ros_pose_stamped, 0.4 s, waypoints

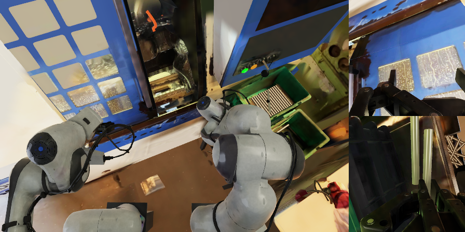R 472 -310 19, 0 -48 -88, -14 87 -47, 12. L 351 260 391, 49 0 -87, 2 100 1, 88. Camera 76 -40 1143, 38 2 -93, 1 -100 -1
right_pose: {position: {x: 0.4721, y: -0.3098, z: 0.0189}, orientation: {x: 0.066, y: -0.967, z: 0.245, w: 0.019}}
right_gripper: {position: 0.0116}
left_pose: {position: {x: 0.3510, y: 0.2601, z: 0.3911}, orientation: {x: 0.008, y: 0.967, z: 0.002, w: 0.254}}
left_gripper: {position: 0.0879}

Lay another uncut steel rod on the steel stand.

right_pose: {position: {x: 0.4719, y: -0.3108, z: 0.0222}, orientation: {x: 0.065, y: -0.967, z: 0.246, w: 0.018}}
right_gripper: {position: 0.0004}
